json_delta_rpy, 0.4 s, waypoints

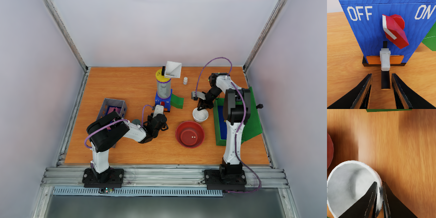R 390 -209 37, -21 47 -86, 97 -1 -24, 7. L 343 29 52, 86 -15 -49, -18 -98 -1, 31. Camera -160 -12 966, 51 2 -86, 1 -100 -1

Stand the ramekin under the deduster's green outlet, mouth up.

{"right": {"position": {"x": -0.4, "y": 0.0, "z": 0.1}, "rotation": {"roll": 0.0, "pitch": 0.1, "yaw": 0.0}, "grip": 0.00}, "left": {"position": {"x": -40.8, "y": 5.2, "z": 39.1}, "rotation": {"roll": -0.9, "pitch": -0.6, "yaw": 0.0}}}
